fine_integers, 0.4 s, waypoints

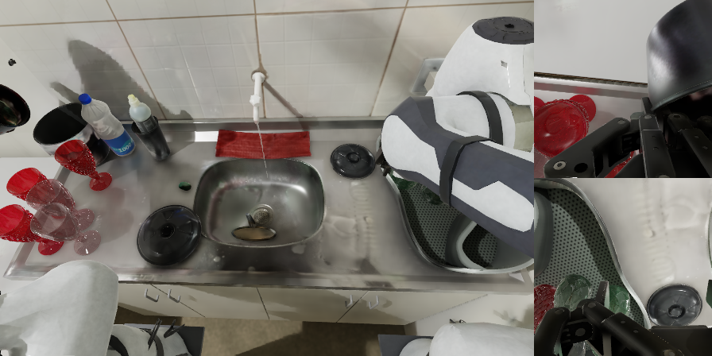R 352 -249 381, 9 -2 -100, 25 97 0, 88. L 514 780 405, -1 27 -96, 99 12 2, 8. Camera 2 -1 914, 55 8 -83, 4 -100 -7
35230,-24915,38136,3882,30288,-210,8766,51445,78008,40516,-19435,-21967,-2927,807

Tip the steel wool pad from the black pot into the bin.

35249,-24862,38136,3891,30291,-199,8780,53138,80407,39532,-20109,-20526,-3746,43
